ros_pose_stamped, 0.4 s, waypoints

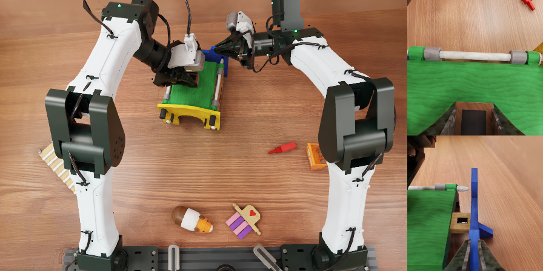R 514 -12 133, 16 92 -35, 99 -17 1, 8. L 429 57 131, -11 -66 -74, -99 17 0, 26. Camera 50 10 786, 33 3 -94, -1 -100 -4
right_pose: {position: {x: 0.5145, y: -0.0119, z: 0.1329}, orientation: {x: -0.626, y: -0.530, z: -0.440, w: 0.365}}
right_gripper: {position: 0.0079}
left_pose: {position: {x: 0.4287, y: 0.0566, z: 0.1306}, orientation: {x: 0.600, y: -0.715, z: 0.232, w: 0.273}}
left_gripper: {position: 0.0260}

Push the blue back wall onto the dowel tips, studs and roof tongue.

right_pose: {position: {x: 0.5058, y: -0.0096, z: 0.1325}, orientation: {x: -0.627, y: -0.529, z: -0.439, w: 0.366}}
right_gripper: {position: 0.0000}
left_pose: {position: {x: 0.4289, y: 0.0566, z: 0.1308}, orientation: {x: 0.600, y: -0.715, z: 0.231, w: 0.272}}
left_gripper: {position: 0.0000}
